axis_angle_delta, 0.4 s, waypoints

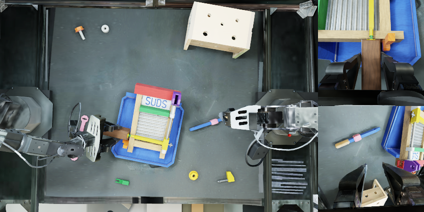R 5 -225 158, 1 38 -92, -8 92 38, 32. L -60 124 63, 18 -61 -77, -92 17 -35, 36. Camera -4 -1 859, 5 -2 -100, 1 -100 2

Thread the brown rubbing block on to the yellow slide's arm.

right position: 0.0 0.0 0.0; rotation: -0.31 0.37 0.88 0.1; gripper: 3.1
left position: -0.4 -0.2 0.7; rotation: 0.94 -0.12 0.31 2.7; gripper: 0.0
